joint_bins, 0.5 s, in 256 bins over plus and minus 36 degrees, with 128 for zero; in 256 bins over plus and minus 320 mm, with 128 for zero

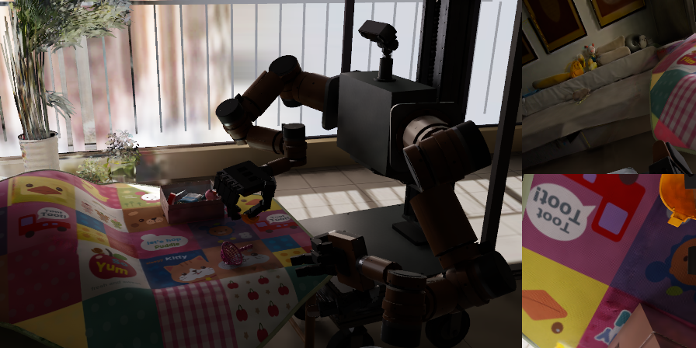R joints -32 92 7 -93 -32 95 71, 416 -46 51, 8 -1 -100, -96 25 -9, 4, tips -98 -84 138, -83 -95 137, -48 -93 126, -37 -90 42, -19 -109 34. L joints -68 -59 -157 89 -123 -121 -22, 429 512 100, 91 2 -40, 16 -94 31, 151, tips -95 46 167, -184 208 114, -159 232 111, -37 91 42, -19 109 34. Camera 942 1615 843, -32 -88 -34, -94 34 0

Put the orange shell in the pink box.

156 80 84 115 98 95 182 6 128 128 128 128 128 128 128 128 128 128 128 128 128 128 128 128 128 128 128 128 128 128 255 128 128 128 128 128 128 128 128 128 128 128 128 128 128 128
